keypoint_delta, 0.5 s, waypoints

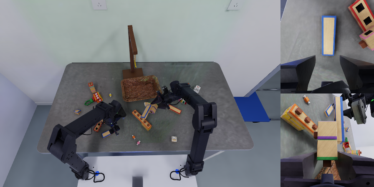R 88 829 466, -86 49 -13, -51 -83 25, 31. L -168 892 336, 1 100 -1, -50 1 87, 45. Camera 955, 1 83 56, 100 -1 0

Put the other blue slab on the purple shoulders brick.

R497495501480468508513518492 L498515500498500504502499496
